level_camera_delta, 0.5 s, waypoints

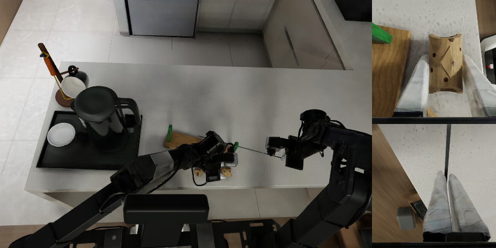R 419 761 302, 3 99 13, 24 -14 96, 3. L 214 845 271, 68 74 -4, -5 -1 -100, 34. Camera 871, 8 87 48, 100 -9 0

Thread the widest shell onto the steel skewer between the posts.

R500500500500500500497 L461442511518505495498
